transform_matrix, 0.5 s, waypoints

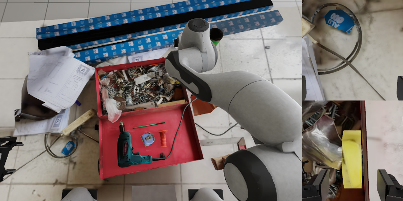R 662 -195 158, 0 0 -100, 13 -99 0, 46. L 233 463 293, 0 -1 -100, -99 11 0, 83. Camera 279 -41 927, 27 0 -96, 0 -100 0
right matrix: 0.992 0.125 0.000 0.662 0.125 -0.992 -0.001 -0.195 -0.001 0.001 -1.000 0.158; gripper: 0.046
left matrix: -0.111 -0.994 0.000 0.233 -0.994 0.111 -0.006 0.463 0.006 -0.001 -1.000 0.293; gripper: 0.083

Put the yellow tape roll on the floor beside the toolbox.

right matrix: 0.990 0.143 0.000 0.662 0.143 -0.990 0.000 -0.194 0.000 0.000 -1.000 0.120
left matrix: -0.111 -0.994 0.001 0.233 -0.994 0.111 -0.004 0.463 0.004 -0.002 -1.000 0.294; gripper: 0.084
